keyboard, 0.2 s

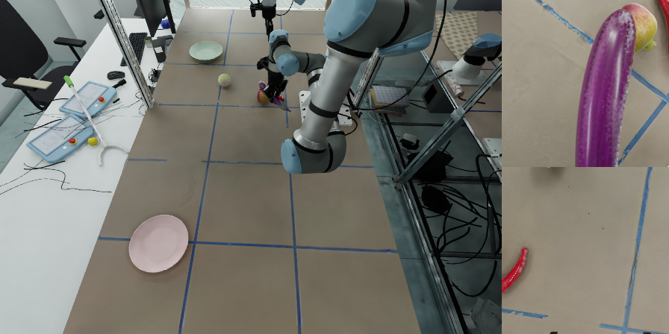R 100 782 1428, 6 100 -3, -9 4 100, 76. L 110 845 984, 1 100 0, 82 -1 58, 32. Camera 1016, 0 83 56, 100 0 0

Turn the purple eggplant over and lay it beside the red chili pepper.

R> r1 s11 k2 e1 j1 L> a1 r6 w9 i1 q1 l1 x32
